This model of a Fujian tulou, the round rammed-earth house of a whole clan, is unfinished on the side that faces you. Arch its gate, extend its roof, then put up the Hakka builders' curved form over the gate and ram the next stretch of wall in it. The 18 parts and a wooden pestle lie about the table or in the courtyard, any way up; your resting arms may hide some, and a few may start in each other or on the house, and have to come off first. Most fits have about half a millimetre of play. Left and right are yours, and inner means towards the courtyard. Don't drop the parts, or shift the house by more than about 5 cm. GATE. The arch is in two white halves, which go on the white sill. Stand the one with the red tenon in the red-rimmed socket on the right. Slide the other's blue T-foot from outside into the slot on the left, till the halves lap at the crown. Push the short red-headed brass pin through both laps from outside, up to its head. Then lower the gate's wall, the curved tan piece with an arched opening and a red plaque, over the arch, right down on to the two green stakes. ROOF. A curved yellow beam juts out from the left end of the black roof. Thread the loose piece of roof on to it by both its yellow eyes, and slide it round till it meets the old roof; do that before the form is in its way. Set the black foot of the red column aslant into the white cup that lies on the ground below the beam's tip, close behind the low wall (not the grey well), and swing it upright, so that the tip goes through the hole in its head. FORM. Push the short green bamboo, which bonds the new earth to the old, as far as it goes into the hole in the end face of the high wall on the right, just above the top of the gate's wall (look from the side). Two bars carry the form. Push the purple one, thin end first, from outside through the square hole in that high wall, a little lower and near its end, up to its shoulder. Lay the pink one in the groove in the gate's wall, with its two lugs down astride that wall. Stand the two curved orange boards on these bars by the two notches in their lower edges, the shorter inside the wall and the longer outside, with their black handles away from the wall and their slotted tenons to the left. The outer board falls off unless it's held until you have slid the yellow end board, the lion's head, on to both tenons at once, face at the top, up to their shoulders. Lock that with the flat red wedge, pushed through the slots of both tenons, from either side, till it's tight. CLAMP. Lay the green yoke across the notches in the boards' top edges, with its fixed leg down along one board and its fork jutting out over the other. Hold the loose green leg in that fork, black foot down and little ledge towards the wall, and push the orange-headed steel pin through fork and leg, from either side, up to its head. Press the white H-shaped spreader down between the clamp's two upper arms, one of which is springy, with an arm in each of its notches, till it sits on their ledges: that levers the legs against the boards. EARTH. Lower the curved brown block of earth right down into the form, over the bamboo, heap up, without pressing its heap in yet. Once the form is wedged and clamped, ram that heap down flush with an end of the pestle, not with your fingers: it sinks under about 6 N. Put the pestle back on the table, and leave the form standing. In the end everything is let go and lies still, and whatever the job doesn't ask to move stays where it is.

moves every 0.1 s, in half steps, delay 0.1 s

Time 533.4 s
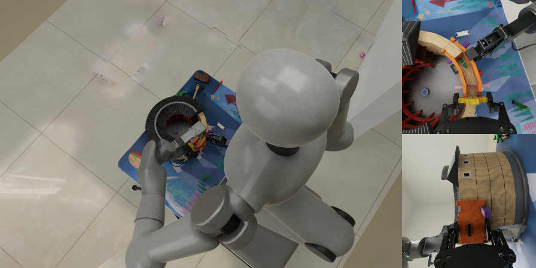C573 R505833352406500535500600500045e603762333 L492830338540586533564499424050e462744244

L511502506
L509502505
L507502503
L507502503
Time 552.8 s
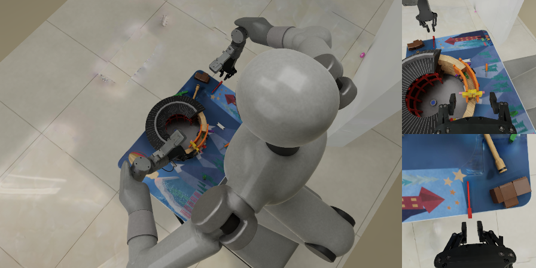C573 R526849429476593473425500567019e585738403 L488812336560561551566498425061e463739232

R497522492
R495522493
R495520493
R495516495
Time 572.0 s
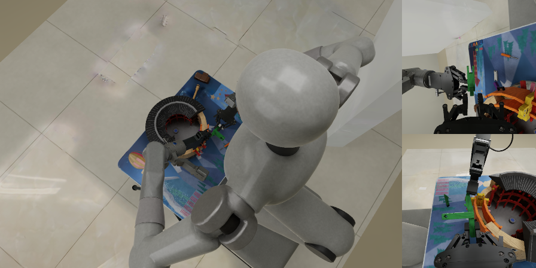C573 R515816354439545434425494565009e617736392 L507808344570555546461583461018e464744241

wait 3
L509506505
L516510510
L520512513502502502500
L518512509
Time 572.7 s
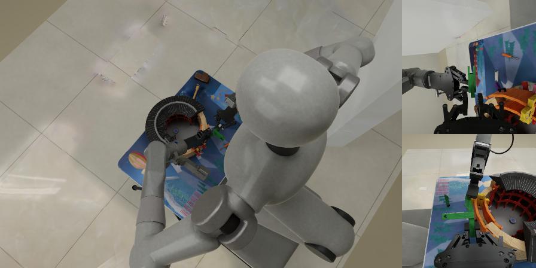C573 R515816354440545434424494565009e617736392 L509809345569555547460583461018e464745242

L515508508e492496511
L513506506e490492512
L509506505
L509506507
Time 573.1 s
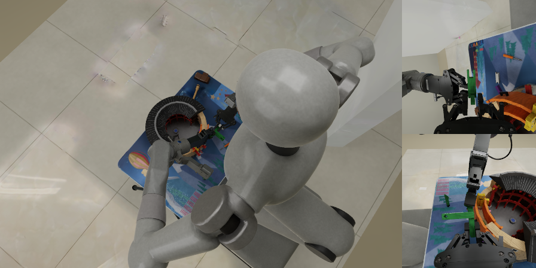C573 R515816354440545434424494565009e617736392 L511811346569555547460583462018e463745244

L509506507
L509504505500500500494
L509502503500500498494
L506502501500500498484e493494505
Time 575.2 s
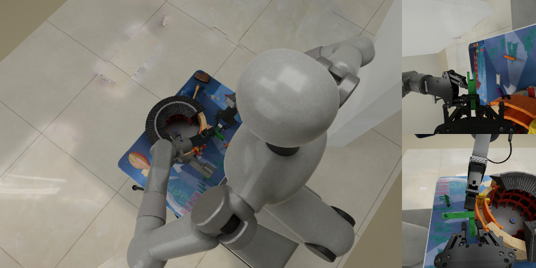C573 R515816354439544434425494566019e617736391 L513812347570555547460583462006e463745245

R523504529492530511500 L488490498494496503494
R511522518487548518500 L475480496488494504494
R511538502481558519500 L467472511475484510494
R506538499479564522500 L465474524462476514494
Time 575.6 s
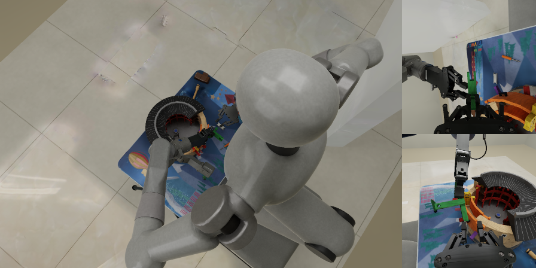C573 R517816360420532450445491583019e622736387 L510810347566560545461579453006e461743245

R505536495481560521500 L471476531456472517494
R505536495481556519500 L471484535455470520494
R500532500485548517500 L481498530452472518494
R499530496488538512500e481548412 L481508530450472518494
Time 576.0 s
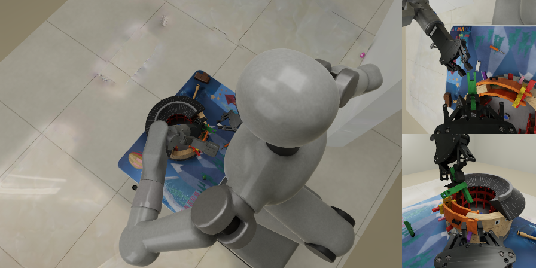C573 R517822361402513485485497599019e624746370 L503807352548581535467553422006e458741254

R500518500495520507500 L482520527450470518494
R502508500498508502500 L484526527450470518494
R503502504 L489534522454472516494e506474610
L491538520458474515494e508464608
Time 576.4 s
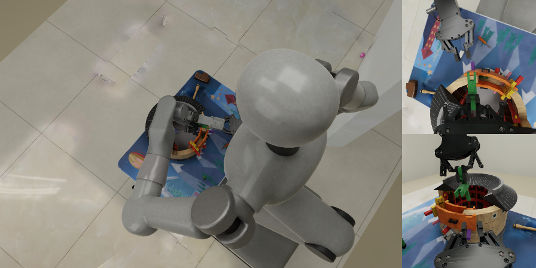C573 R516825361400508498498500600019e622752360 L499812357532594511483518403006e460741273

L487546510474486512494
L499550506487494506494
L502534498494498501494
L506512497e497490509
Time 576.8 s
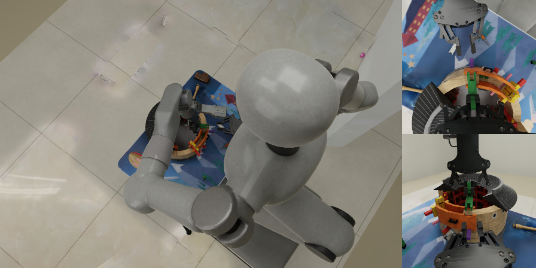C573 R517825361400508498498500600019e622752360 L497821359525597499493501400006e462738286

Le493486505
L494502499
L498502498
hold
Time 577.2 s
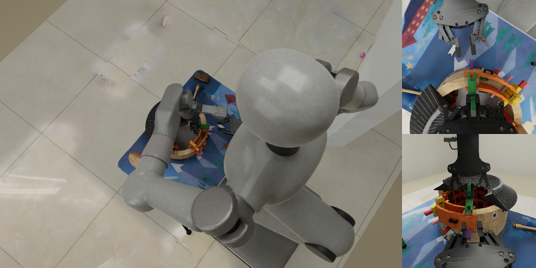C573 R517825361400508498498500600019e622752360 L498822359526597498493500400007e462737287

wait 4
L504502501
L508504501
L510504500
L506508501e488476512
L504512501e486470516
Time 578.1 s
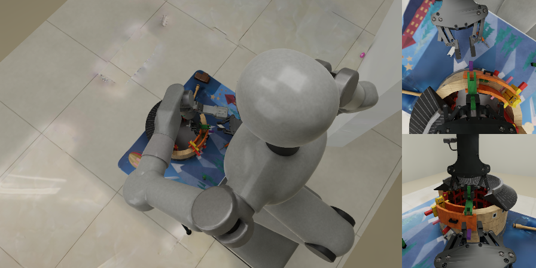C573 R517825361400508498498500600019e622752360 L499822359526596498493500400007e462737288

L496510499
L500504498
hold
hold
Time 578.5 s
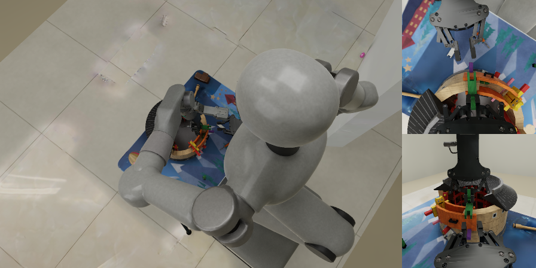C573 R517825361400508498498500600019e622752360 L499824359526597498492500400007e460734290

hold
L500504500
L500508502
L500508500
L502504500e497492505
Le496492503
hold
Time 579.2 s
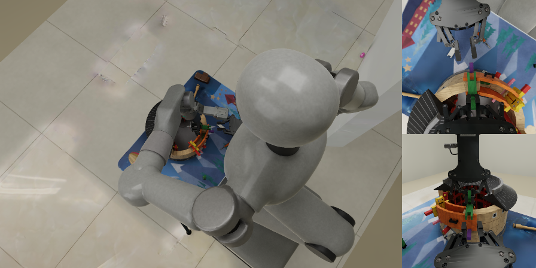C573 R517825361400508498498500600019e622752360 L499824359526597498493500400007e460733290

hold
hold
L500500500500500500514
hold
L500500500500500500509
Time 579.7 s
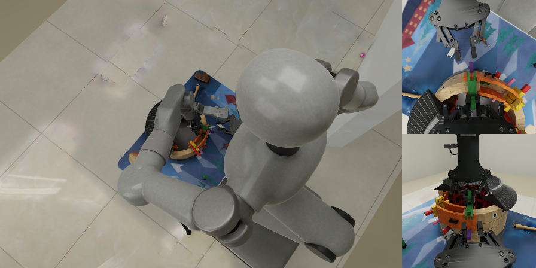C573 R517825361400508498498500600019e622752360 L499825359526597498492500400012e460733290

Le497490505
Le497490505
L496498503
hold
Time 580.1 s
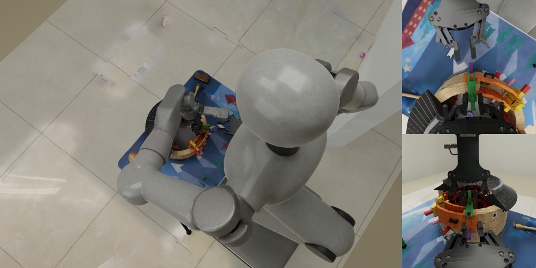C573 R517825361400508498498500600019e622751360 L499825359526597498492500400018e460732291

R518490521 L502480500
R534480545 L500464500
R531482542 L498466502
R530482538 L498464498e478464500
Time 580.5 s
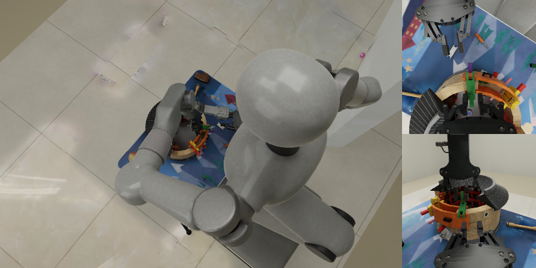C573 R521823366400509498498500600019e624749363 L499821359525597498492500400018e458730290

R535478543 L498458488502498498500e471456495
R525486530e517482505 L489466471500496498500
R508496509e510496488 L493480459499496496500
L496496450499496494500
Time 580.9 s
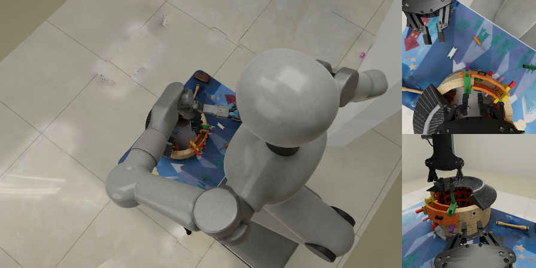C573 R526820372400508498498500600019e627745367 L499814355528596499494500400018e454725287

L498504448501494494500e474482454
L500514437501492492500e475486445
L494520428499492492500
L498518448499494492500
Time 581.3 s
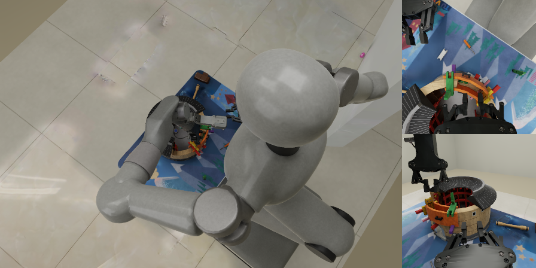C573 R526820372400508498498500600019e627746365 L499815345532595501498501400018e449723277

Re505502483 L501522447499494492500
Re505502481 L502526439500492490500
L500532427498490488500
L501534429498490488500
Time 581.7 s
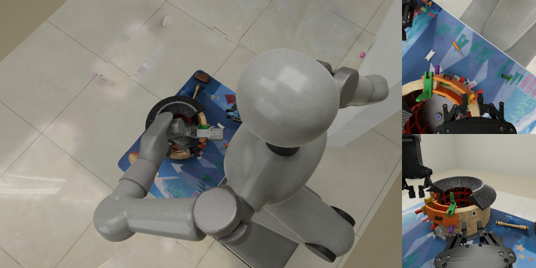C573 R526820373400508498498500600019e628746364 L499819334538593503504502400018e448724266

L501536431498490488500
L501538429498490488500
L499526447499494492500
Re505502481 L502528453499494494500
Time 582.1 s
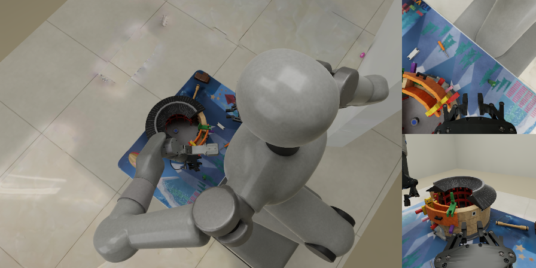C573 R526820373400508498498500600019e628746363 L498826321544589505510501400018e448726254

Re505504479 L503530459501494494500
L504532453499494492500
L502526463499496494500
L500518474
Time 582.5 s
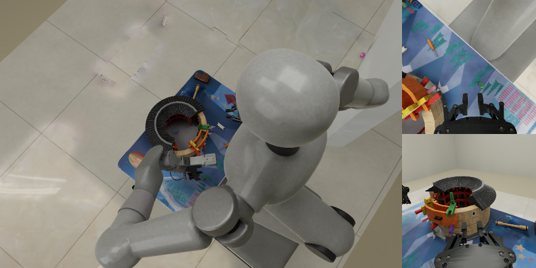C573 R526820373400508498498500600019e628746361 L499831314548588507513501401018e449727248

L503518483
L507518491498498498500
Re503502481 L511518490
Re503504479 L509514494
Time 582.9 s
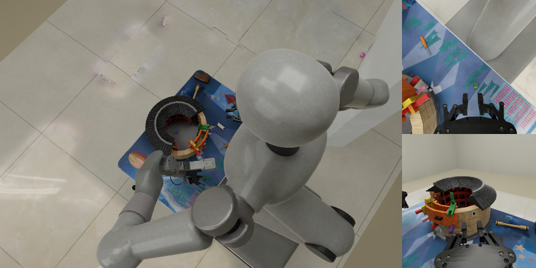C573 R526820372400508498498500600019e628747361 L499835311548587507514500401018e450728247

L509512492
L507510495500498498500e507510493
L507510495
L506510499
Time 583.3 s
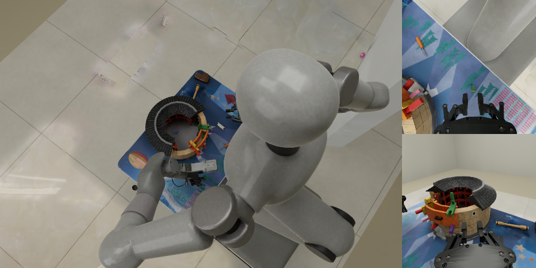C573 R526820372400508498498500600019e628747359 L500837310549587507514500401018e451730247

L502506502
Re502502486
Re502502486
hold
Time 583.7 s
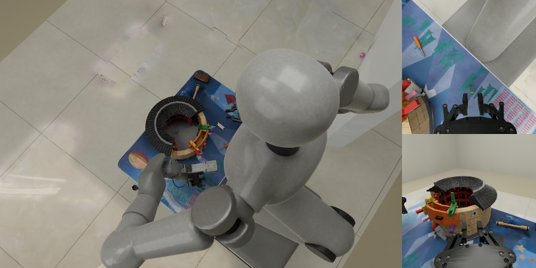C573 R526820372400508498498500600019e628747358 L501839309549587507515499401018e452731247

hold
hold
hold
hold
hold
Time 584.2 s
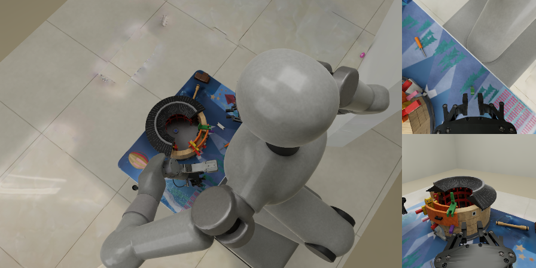C573 R526820372400508498498500600019e628747357 L501839310549587507515500401018e452731247

hold
L508512501
L512524500
L518528497500498498500
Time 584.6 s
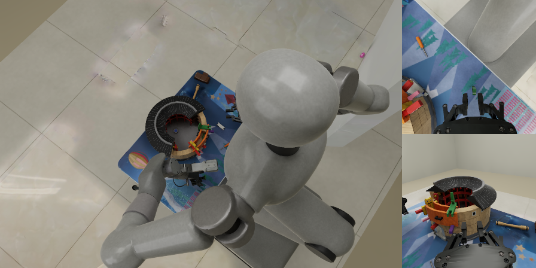C573 R526820372400508498498500600019e628747357 L501840311549587508515500401018e452731247

L515522493
L513518492
L511514494
L511514494
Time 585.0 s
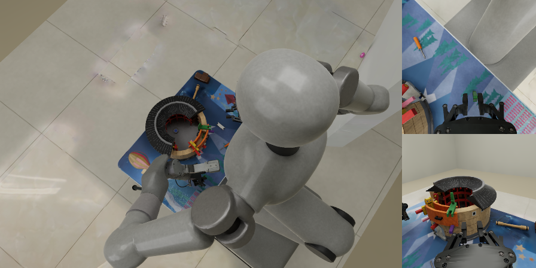C573 R526820372400508498498500600019e628747357 L503843311549586509517501401018e453734249

L509514494
L509514494
L509512494
L507508493498502500494
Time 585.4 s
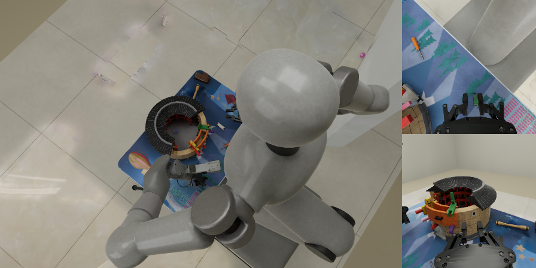C573 R526820372400508498498500600019e628747357 L504846311549586509517500401018e454735250

L505506493498502500494
L505506493500500500484
L503504493500500500487
L503504491498500500494
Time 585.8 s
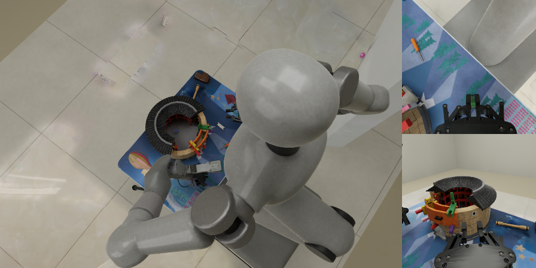C573 R526820372400508498498500600019e628747357 L505846311549586509516501401007e454736250

L503504491498500500494
L503502491498500500494
L503502491
L501502492
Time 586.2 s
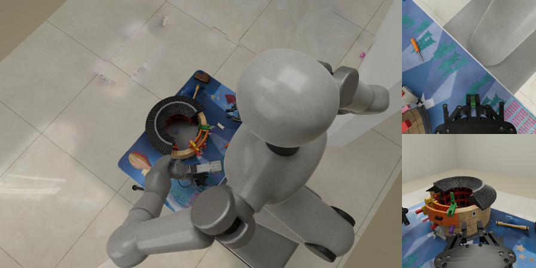C573 R526820372400508498498500600019e628747357 L505846311549586509517501401007e454736250

L499502496
L499502496
L499502496
L499502496
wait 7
R504514485505492483500 L497482496
R506528473511486466500 L495462497
R511530470515482453500 L489432506
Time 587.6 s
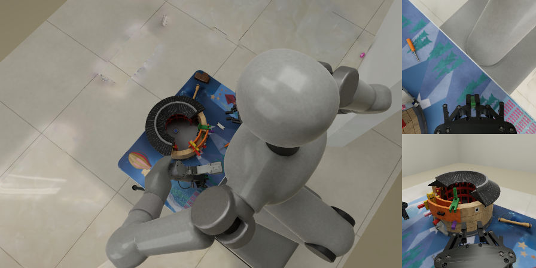C573 R526823370402517494494498600019e630745358 L506845309549587507516499401007e454734249

R511530466518480446500 L483414509
R509526466519478444500 L478406514
R508524464519476444500 L476406516
R507522466519476444500 L478420516
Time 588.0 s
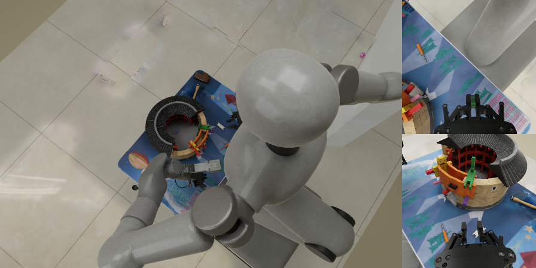C573 R528831364418556486477491597019e636737363 L503829308550587506516498401007e450727243

R504522465517476443500 L480432515
R499522468517476444500 L488460512e501490482
R495522468520476446500 L492482513e505502491
R491526469518478450500 L500494510
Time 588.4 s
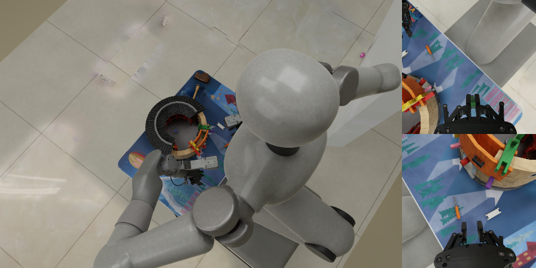C573 R533839357454588485457494590019e632739370 L501820308549587507516499401007e449722239

R487526470515478455500 L498494511
R486534478511484470500 L498492511
R483540485507490483500 L498492511
R492528491503496491500 L497496509
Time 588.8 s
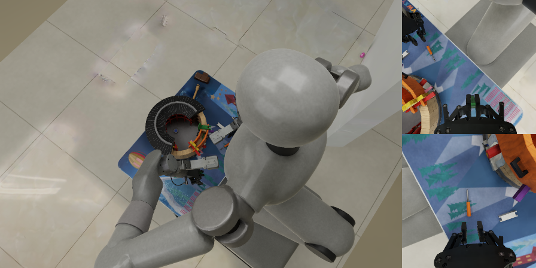C573 R532844352481598489446499584019e618749374 L501819308549587508516499401007e450722238

R494510499 L499498506
R499502504 L499498504
hold
hold
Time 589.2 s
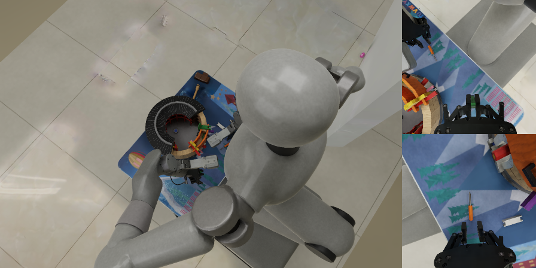C573 R531848350485598490444500583019e614752374 L500819309549587508517500401007e450722238

hold
hold
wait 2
R500516498
R497528496
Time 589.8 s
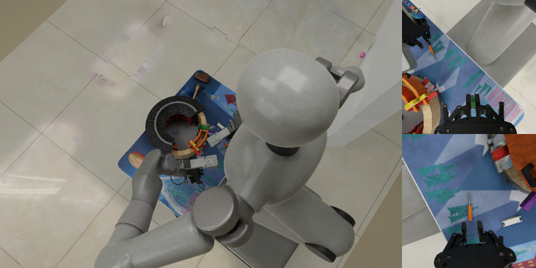C573 R531848351485598490444500583019e613752373 L500819309549587508517500401007e450722238

R497528494
R495520497
R498518498
R498516498
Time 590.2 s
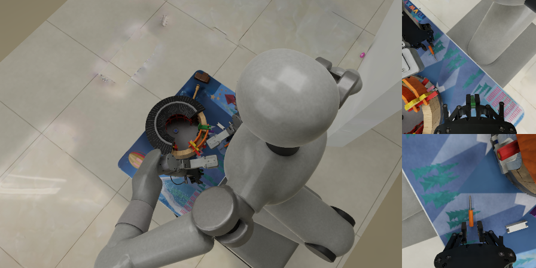C573 R531853350485598490444500583019e612754372 L500819309549587508517500401007e450722238

R498514498
R496514499
R496514499
R498508498
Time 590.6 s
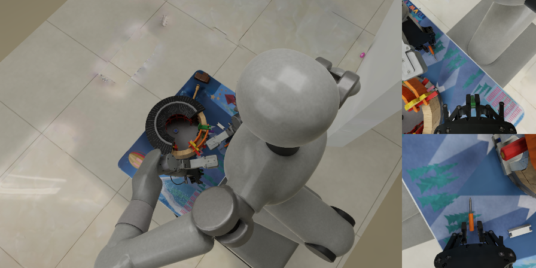C573 R530856350485598490444500583019e611755371 L500819309549587508517500401007e450722238

R498504498500500500494
R498502498500500500494e500504488
R498502498500500500483e502504488
R501502496500502500486
